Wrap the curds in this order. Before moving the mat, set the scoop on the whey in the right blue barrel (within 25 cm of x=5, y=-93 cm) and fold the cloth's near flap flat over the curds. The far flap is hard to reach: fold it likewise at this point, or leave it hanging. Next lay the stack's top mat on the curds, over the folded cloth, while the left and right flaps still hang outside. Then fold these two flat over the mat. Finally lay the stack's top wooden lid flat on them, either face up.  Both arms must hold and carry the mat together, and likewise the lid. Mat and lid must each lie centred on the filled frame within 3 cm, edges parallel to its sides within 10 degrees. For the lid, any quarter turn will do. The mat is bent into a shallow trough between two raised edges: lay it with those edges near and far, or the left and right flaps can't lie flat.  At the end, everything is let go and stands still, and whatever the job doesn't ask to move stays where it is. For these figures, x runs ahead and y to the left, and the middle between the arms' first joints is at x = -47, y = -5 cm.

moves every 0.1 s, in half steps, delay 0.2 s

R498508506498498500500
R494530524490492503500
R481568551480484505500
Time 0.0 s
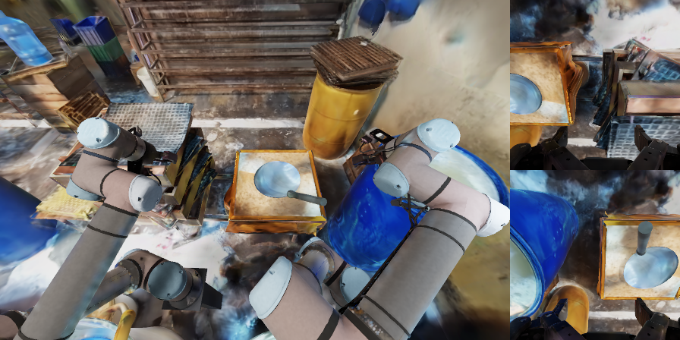C552 R603645369503588547400501504088 L408644376504588548400502504088

R461614581466476508500
R431662609454466507500
R394710627444458504500
R405674603454464501500
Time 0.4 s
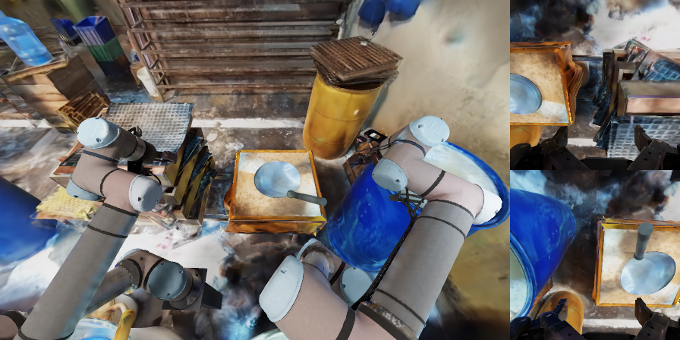C552 R601653374498591541400499498088 L408644376504588548400502504088

R372704601450460495500
R339730589447454489500
R366688567457464489500
R337714555455458483500
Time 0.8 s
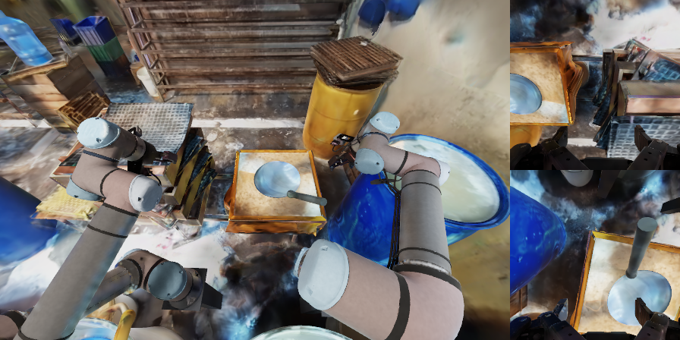C552 R589676387492598520402495483088 L408644376504588548400502504088

R378658534469470486500
R357678521467466482500
R350686506466464478500
R349684496468464478500
